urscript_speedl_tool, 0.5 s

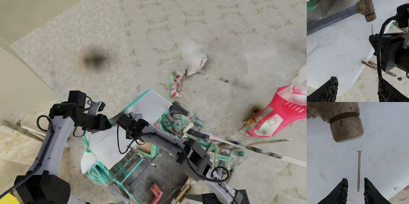R -114 896 282, -16 95 26, 99 16 4, 21. L -237 752 270, 43 90 11, 90 -42 -9, 47. Camera 916, -2 88 47, 100 2 0

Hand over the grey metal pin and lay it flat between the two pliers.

speedl(in_tool([0.012, 0.006, -0.090, -0.03, -0.01, 0.00]), a=5) # right
rq_move(164) # right
speedl(in_tool([0.001, -0.001, -0.001, 0.00, 0.01, 0.00]), a=5) # left
rq_move(127) # left
